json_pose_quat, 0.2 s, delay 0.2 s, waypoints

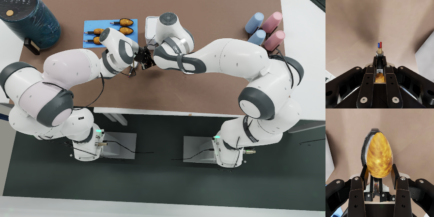R 381 2 109, -2 9 -100, -100 -9 1, 40. L 384 43 80, 5 -57 -82, 100 8 0, 14. Camera -142 -28 1145, 24 1 -97, 4 -100 0
{"right": {"position": [0.381, 0.002, 0.109], "rotation": [0.025, -0.736, 0.675, 0.037], "gripper": 0.040}, "left": {"position": [0.384, 0.043, 0.080], "rotation": [0.220, 0.646, 0.702, -0.201], "gripper": 0.014}}

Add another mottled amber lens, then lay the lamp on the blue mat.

{"right": {"position": [0.388, 0.003, 0.104], "rotation": [0.022, -0.732, 0.680, 0.021], "gripper": 0.001}, "left": {"rotation": [0.221, 0.645, 0.703, -0.202], "gripper": 0.000}}
